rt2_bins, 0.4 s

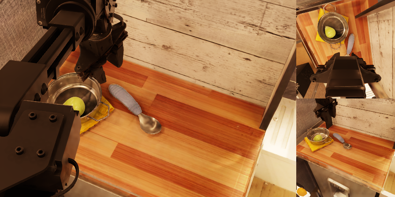R 315 95 133, 14 4 -99, 96 -23 13, 25. Camera -6 -124 605, 51 24 -82, 42 -91 0

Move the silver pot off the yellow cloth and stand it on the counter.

0 148 159 95 121 147 132 129
